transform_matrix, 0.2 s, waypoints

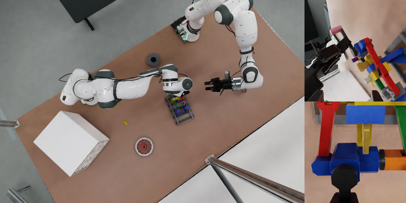R 314 97 150, -29 9 -95, -20 -98 -3, 12. L 478 254 236, -52 -77 -37, 54 4 -84, 56. Camera 547 -258 1466, -16 9 -98, 56 83 -1
right matrix: 0.934 -0.200 -0.295 0.314 -0.180 -0.979 0.094 0.097 -0.308 -0.035 -0.951 0.150; gripper: 0.012
left matrix: -0.662 0.540 -0.519 0.478 0.639 0.044 -0.768 0.254 -0.392 -0.840 -0.374 0.236; gripper: 0.056

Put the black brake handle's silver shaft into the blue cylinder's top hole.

right matrix: 0.935 -0.200 -0.292 0.316 -0.183 -0.979 0.086 0.096 -0.303 -0.027 -0.952 0.142; gripper: 0.000
left matrix: -0.661 0.541 -0.519 0.478 0.639 0.043 -0.768 0.254 -0.393 -0.840 -0.374 0.236
